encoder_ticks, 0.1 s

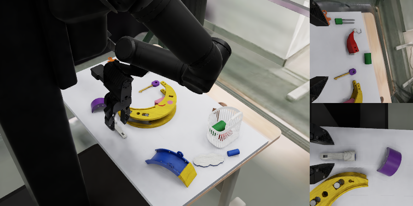R joints -39 -22 104 -113 -66 72 -37, 73 -2 51, -1 14 -99, 100 4 0, 44. L joints 22 87 -42 -135 69 1 39, 245 268 177, 56 -15 -82, -26 -97 0, 105. Camera -320 -720 898, 45 58 -68, 79 -61 0
1602,1802,3233,760,1296,2867,1625,44,2303,3039,1568,518,2830,2060,2491,105

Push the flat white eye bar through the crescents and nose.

1598,1811,3251,780,1322,2848,1650,26,2303,3039,1568,518,2830,2060,2491,106
